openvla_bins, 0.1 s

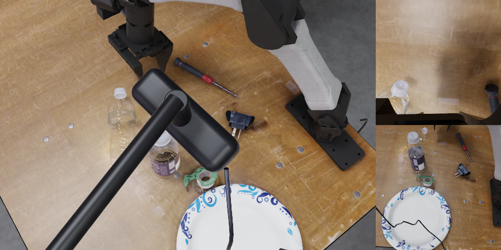R -82 -118 872, -9 50 86, 78 -51 37, 56. Camera 821, 0 -40 -92

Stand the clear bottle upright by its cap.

121 126 127 120 131 138 193
